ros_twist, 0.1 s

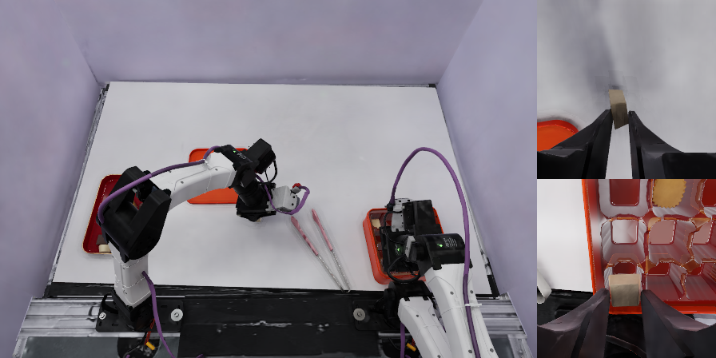R 108 -299 74, 38 2 -93, 6 -100 1, 27. L 247 32 45, -10 -36 -93, -98 18 4, 14. Camera -186 -1 951, 52 0 -86, -1 -100 0

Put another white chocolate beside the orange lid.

right_twist: {linear: {x: 0.000, y: 0.000, z: 0.000}, angular: {x: 0.00, y: 0.00, z: 0.00}}
right_gripper: {position: 0.017}
left_twist: {linear: {x: 0.000, y: 0.000, z: 0.000}, angular: {x: 0.00, y: -0.01, z: -0.04}}
left_gripper: {position: 0.000}
